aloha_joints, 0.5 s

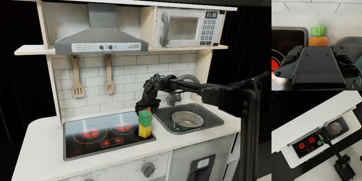R joints 1 14 -1 -2 53 4, 418 7 25, 41 -1 -91, -3 -100 0, 51. Camera -99 290 356, 84 -39 -39, -41 -91 3
[0.025, 0.249, -0.018, -0.031, 0.917, 0.065, 0.99]

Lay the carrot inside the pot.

[0.020, 0.259, -0.019, -0.033, 0.903, 0.065, 0.46]
